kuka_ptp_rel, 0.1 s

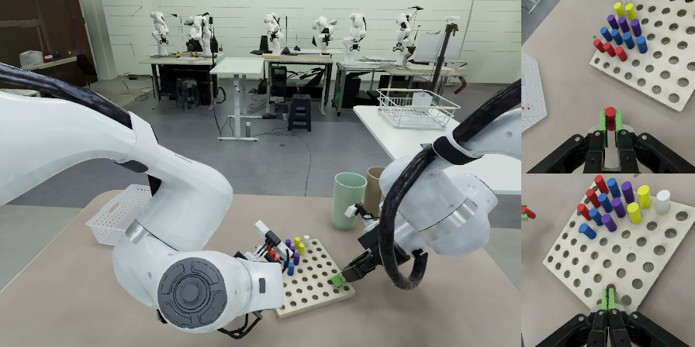R joints 68 -8 -48 -151 62 146 -84, 399 -169 31, 4 65 -76, 79 -49 -38, 0. L joints -32 -8 -21 -149 79 152 -81, 350 40 67, 69 -8 -72, -51 -76 -40, 12. Camera -87 -11 565, 88 4 -48, 5 -100 1

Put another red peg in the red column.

L: PTP_REL {A1 0.12, A2 1.28, A3 -0.86, A4 1.11, A5 4.25, A6 -1.18, A7 -5.42}
L: GRIP(0.0)
